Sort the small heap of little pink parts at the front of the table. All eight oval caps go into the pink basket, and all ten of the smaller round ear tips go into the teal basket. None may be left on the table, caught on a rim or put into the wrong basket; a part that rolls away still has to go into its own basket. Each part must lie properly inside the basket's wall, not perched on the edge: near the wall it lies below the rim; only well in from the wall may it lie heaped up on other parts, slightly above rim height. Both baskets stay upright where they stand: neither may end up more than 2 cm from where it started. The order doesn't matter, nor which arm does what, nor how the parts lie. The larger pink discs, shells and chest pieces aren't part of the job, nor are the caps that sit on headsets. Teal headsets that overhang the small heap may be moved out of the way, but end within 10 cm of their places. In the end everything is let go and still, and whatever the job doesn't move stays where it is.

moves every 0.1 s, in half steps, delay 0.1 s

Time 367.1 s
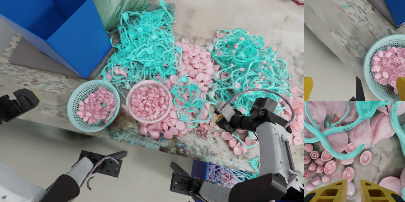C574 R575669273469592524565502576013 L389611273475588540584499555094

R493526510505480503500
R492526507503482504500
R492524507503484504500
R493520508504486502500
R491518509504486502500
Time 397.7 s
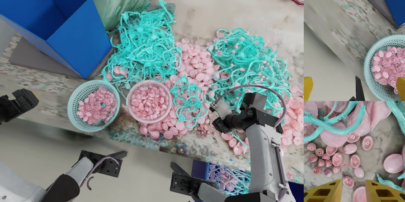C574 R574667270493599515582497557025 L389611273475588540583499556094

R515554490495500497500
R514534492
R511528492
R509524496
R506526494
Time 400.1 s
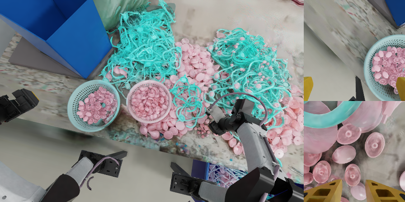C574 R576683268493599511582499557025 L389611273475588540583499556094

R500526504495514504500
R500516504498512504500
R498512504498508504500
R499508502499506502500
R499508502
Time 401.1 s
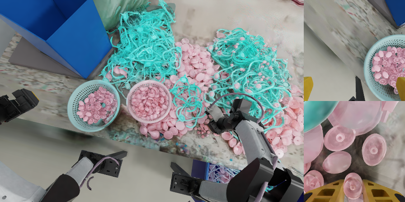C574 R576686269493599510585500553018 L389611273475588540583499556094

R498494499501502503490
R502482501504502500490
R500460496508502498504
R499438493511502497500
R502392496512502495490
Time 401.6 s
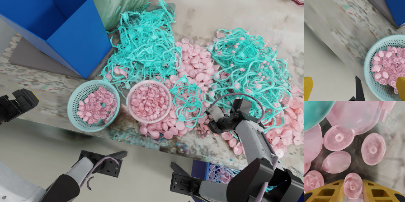C574 R576686268493599510585501552018 L389611273475588540583499556094

R503354506514502496490
R512376525517500493504
R518414535521500491500
R510452519515500494490
R505464512512500495490
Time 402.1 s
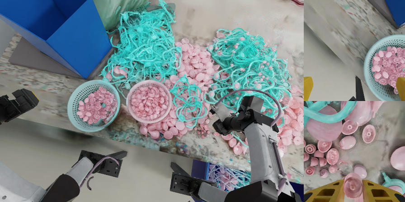C574 R576671267493599510586500551017 L389611273475588540583499556094

R505464512512500495504
R505464512512500495500
R505466512511500497490
R503474511508500498490
R502486505505500498504
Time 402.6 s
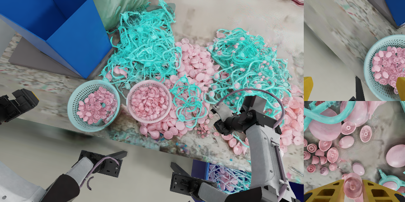C574 R577667268495599514586497551017 L389611273475588540583499556094

R499496502
R497500501500500500490
hold
R500502500499500502504
R466472511499498502500
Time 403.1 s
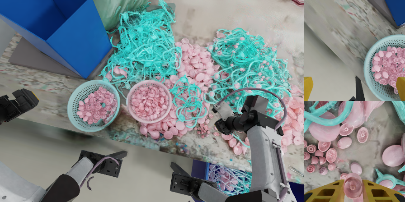C574 R577667268495599515586496551017 L389611273475588540583499556094

R435444524502496501490
R421440537504496500490
R419450540505498498504
R423468533503500499500
R422484530500502500490
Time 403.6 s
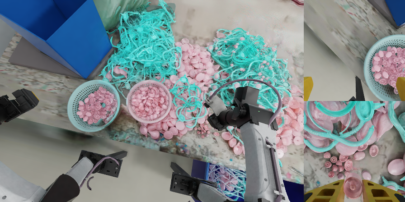C574 R562657274493598516583497555017 L389611273475588540583499556094

R423492529499502497490
R423498529499502497504
R425506530
R426512531495504497490
R426516532495502497490
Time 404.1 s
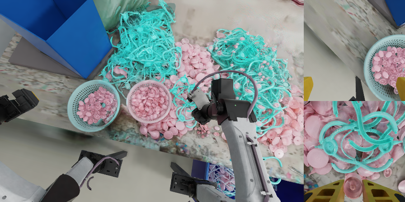C574 R544654280491598518582497558017 L389611273475588540583499556094

R425516534496502495504
R424516536497502494500
R424516536498502495490
R425518534498502495490
R424516536498502495504
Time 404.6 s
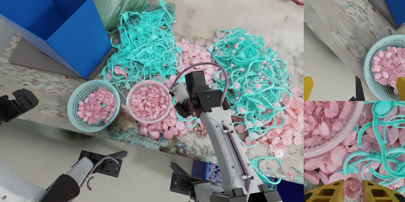C574 R527654285490598517580498560017 L389611273475588540583499556094

R423516538
R424520536498502495490
R424526531497502494490
R425528530497500494504
R427544529497500494500
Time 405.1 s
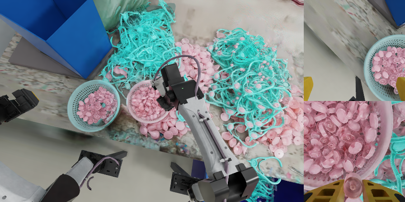C574 R511654292489598519579497562017 L389611273475588540583499556094

R436556526497500494490
R444562524497500494490
R459554521498500492504
R471552516499500493500
R480550516501500494490
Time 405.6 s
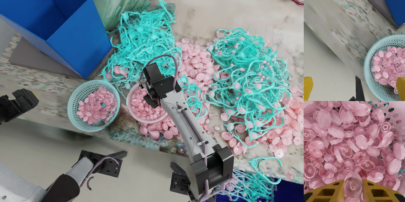C574 R499661296488598517578498563017 L389611273475588540583499556094

R484552512499500493490
R489556503496500491504
R491556500496500491500
R492554498496500491490
R496556495494500490490
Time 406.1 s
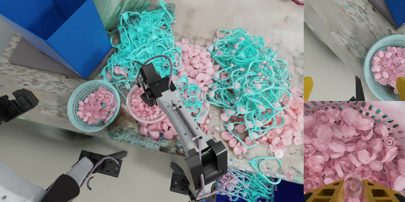C574 R496664299487597520578497562017 L389611273475588540583499556094

R498560492492498489504
R499562490492498489500
R500558488492498489490
R502552488492498489516
R502548488492500489517
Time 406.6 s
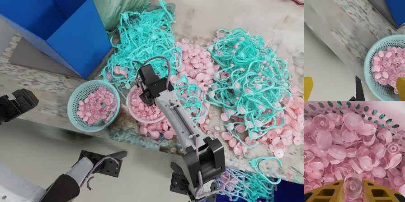C574 R495666300487597520578497563019 L389611273475588540583499556094

R504546489492500489512
R504546489492500489500
R504546489492498489500
R503540490493498492500
R503522495
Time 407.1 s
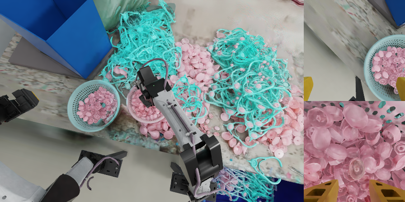C574 R495671298491598517578497563033 L389611273475588540583499556094

R503506499
R499498502
hold
hold
R515458492502502501500
R534418484
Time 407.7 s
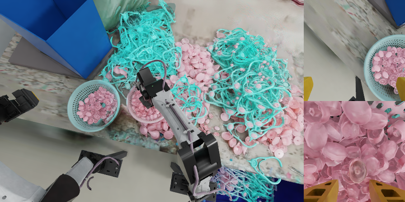C574 R495673298492598516578496563033 L389611273475588540583499556094

R565394476505514503500
R582370483517524507500
R595390484519530508500
R597428473511530504500
R591462467505526503500
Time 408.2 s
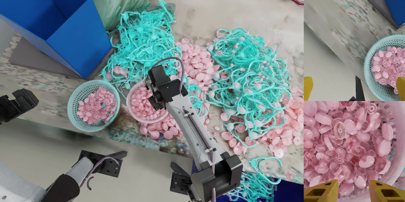C574 R510657292493598519584495554033 L389611273475588540583499556094

R589478466504526502500
R591476467507526504500
R587474470510526503500
R587474470510526503500
R587478470510526503500
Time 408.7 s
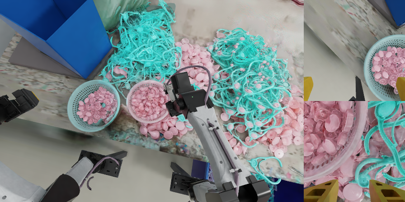C574 R525657285496598519591496541033 L389611273475588540583499556094

R587480470510526503500
R586480467510526503500
R583480468510524503500
R583482468510522503500
R582484467510520503500
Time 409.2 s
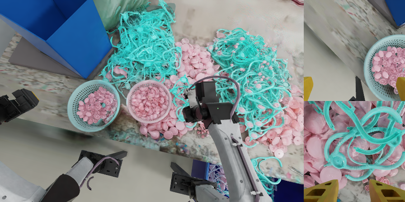C574 R543657278500598521597495523033 L389611273475588540583499556094

R580484466510518503500
R580484466510518503500
R579486468509518505500
R576490469509518505500
R574492468509516505500
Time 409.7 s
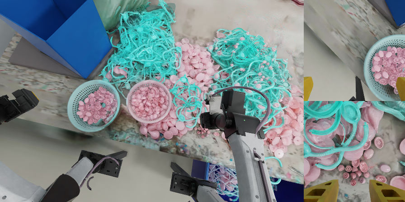C574 R562657271504597522600495505033 L389611273475588540583499556094

R569504469510516503500
R566516470510516503500
R562524470510516503500
R546540475509516505500
R532550483509516505500
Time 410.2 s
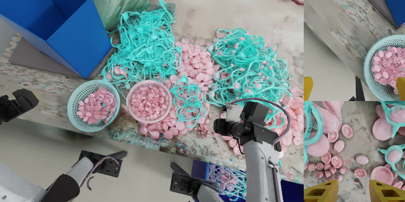C574 R577663265507597524599495489033 L389611273475588540583499556094

R518554487506514506500
R511542488504512505500
R505540491502510505500
R501536494502508505500
R500534496502508505500
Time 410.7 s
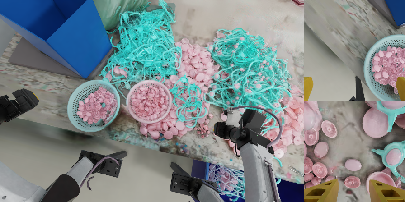C574 R581674264510596527598495482033 L389611273475588540583499556094

R501528494502508505500
R503522495502506505500
R502518496503506504500
R502516496503506504500
R500516496502506505500
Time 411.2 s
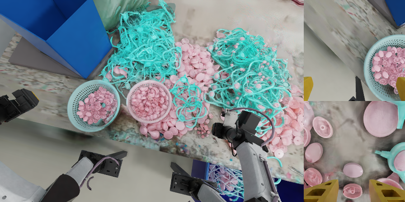C574 R581679263510596527598496481033 L389611273475588540583499556094

R501516498502506505500
R501512498503504504500
R502506496
hold
hold
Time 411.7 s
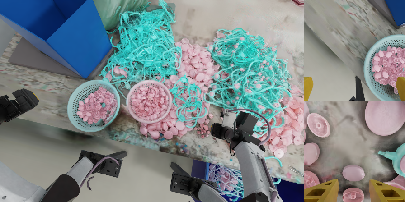C574 R581681263510596526598496480033 L389611273475588540583499556094

hold
hold
hold
R499496502
R497496501
